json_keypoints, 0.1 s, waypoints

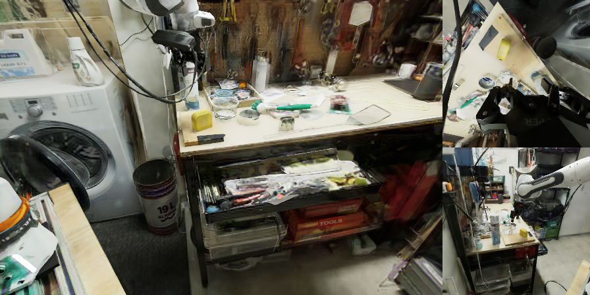R 631 87 187, 16 13 -98, -26 96 9, 77. Camera 164 -584 413, 55 62 -55, 74 -67 -2
{"arm": {"points": [611.8, 71.4, 303.9, 643.9, 40.5, 182.4, 618.1, 133.9, 190.7]}}

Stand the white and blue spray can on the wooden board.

{"arm": {"points": [622.4, 112.8, 347.0, 686.3, 101.8, 233.1, 626.5, 188.4, 240.0]}}
